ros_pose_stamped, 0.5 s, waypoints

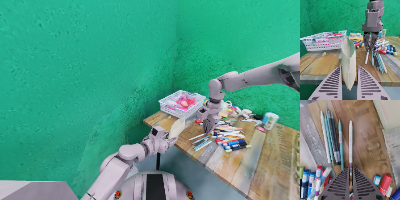R 337 -340 15, 2 -6 -100, 91 41 -1, 7. L 273 -106 50, 66 -67 -35, -71 -70 0, 45. Base. Camera -239 26 589, 87 0 -50, 0 -100 0
right_pose: {position: {x: 0.3371, y: -0.3404, z: 0.0150}, orientation: {x: 0.545, y: 0.838, z: -0.019, w: 0.024}}
right_gripper: {position: 0.0067}
left_pose: {position: {x: 0.2730, y: -0.1061, z: 0.0497}, orientation: {x: 0.757, y: -0.316, z: 0.528, w: 0.220}}
left_gripper: {position: 0.0452}
base: {forward: 0.0000, left: 0.0000, turn_left: 0.000}

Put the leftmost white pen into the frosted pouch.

right_pose: {position: {x: 0.3616, y: -0.3092, z: 0.1611}, orientation: {x: 0.420, y: 0.885, z: 0.078, w: 0.188}}
right_gripper: {position: 0.0000}
left_pose: {position: {x: 0.2731, y: -0.1060, z: 0.0498}, orientation: {x: 0.757, y: -0.315, z: 0.528, w: 0.219}}
left_gripper: {position: 0.0419}
base: {forward: -0.0002, left: 0.0000, turn_left: 0.000}
